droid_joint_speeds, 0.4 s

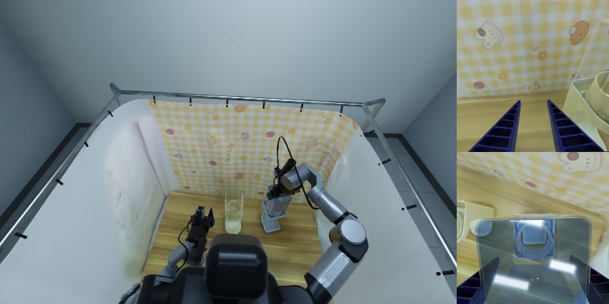R joints -96 -72 72 -84 -99 81 -70, 482 -256 320, 26 9 -96, 29 -96 -2, 97. L joints -5 31 -35 -130 -29 53 37, 447 123 224, 95 -15 -27, -15 -99 1, 40. Camera -60 -7 1278, 66 2 -75, 4 -100 1

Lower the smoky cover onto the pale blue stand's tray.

[0.08, 0.02, 0.04, -0.05, 0.05, -0.11, 0.03, 0.26, 0.00, 0.00, 0.00, 0.00, 0.00, 0.00, 0.00, 0.61]
